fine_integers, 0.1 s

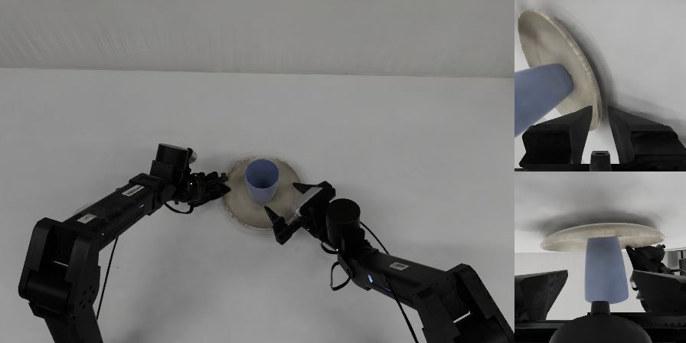R 390 -45 65, 66 68 -33, -70 71 6, 88. L 424 97 21, 32 -62 -72, -2 75 -66, 20. Camera 12 -10 881, 48 3 -88, 4 -100 -1
38985,-4543,6529,-7010,18244,5829,8780,42358,9654,2062,-1983,26542,-9929,1997

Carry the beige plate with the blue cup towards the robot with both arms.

39107,-7611,6026,-5692,21539,7145,8802,42353,9657,2052,-1989,26550,-9923,2052
